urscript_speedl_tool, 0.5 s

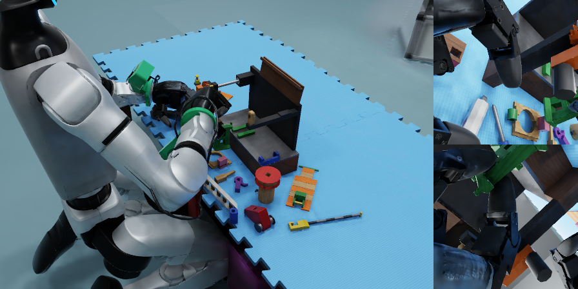R 6 568 768, 66 69 31, -39 -4 92, 11, tips 8 78 123, 5 98 116, -42 46 51. L -87 591 850, 29 32 -90, -94 25 -22, 51, tips -8 -57 130, -9 -117 125, -46 -48 60. Camera 655, 0 62 79, 100 0 0

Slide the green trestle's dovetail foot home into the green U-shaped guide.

speedl(in_tool([-0.005, 0.009, 0.002, -0.02, -0.05, -0.05]), a=5) # right
rq_move(255) # right
set_thumb([0.000, 0.000, 0.000]) # right
set_index([0.000, 0.000, 0.000]) # right
set_middle([0.000, 0.000, 0.000]) # right
speedl(in_tool([0.000, 0.000, 0.000, 0.00, 0.00, 0.00]), a=5) # left
rq_move(102) # left
set_thumb([0.000, 0.000, 0.000]) # left
set_index([0.000, 0.000, 0.000]) # left
set_middle([0.000, 0.000, 0.000]) # left
